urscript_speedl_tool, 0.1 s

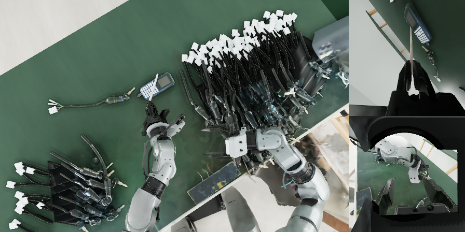R 89 788 49, -95 31 -2, -10 -22 97, 59. L -76 880 170, -28 47 84, -41 73 -55, 5. Camera 992, 0 99 15, 100 0 0

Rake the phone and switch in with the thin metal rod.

speedl(in_tool([0.000, 0.000, 0.000, 0.00, 0.00, 0.00]), a=5) # right
rq_move(68) # right
speedl(in_tool([0.024, 0.045, -0.141, -0.35, 0.17, -0.13]), a=5) # left
rq_move(255) # left
